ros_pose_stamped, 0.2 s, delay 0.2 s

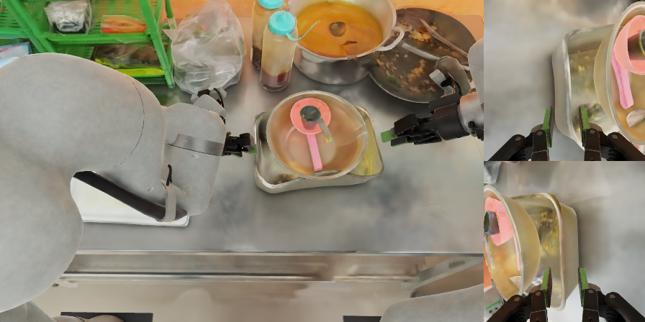R 465 -337 90, 10 69 -72, 6 -73 -68, 36. L 434 8 88, 27 -55 -79, -9 -83 55, 35. Camera 2 -10 924, 43 3 -90, 1 -100 -2
right_pose: {position: {x: 0.4646, y: -0.3368, z: 0.0899}, orientation: {x: -0.927, y: -0.009, z: -0.060, w: 0.369}}
right_gripper: {position: 0.0362}
left_pose: {position: {x: 0.4337, y: 0.0080, z: 0.0885}, orientation: {x: 0.945, y: -0.004, z: 0.146, w: 0.291}}
left_gripper: {position: 0.0353}

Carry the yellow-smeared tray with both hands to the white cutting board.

right_pose: {position: {x: 0.4665, y: -0.3284, z: 0.0831}, orientation: {x: -0.927, y: -0.008, z: -0.061, w: 0.370}}
right_gripper: {position: 0.0357}
left_pose: {position: {x: 0.4384, y: 0.0001, z: 0.0790}, orientation: {x: 0.945, y: -0.005, z: 0.147, w: 0.291}}
left_gripper: {position: 0.0355}
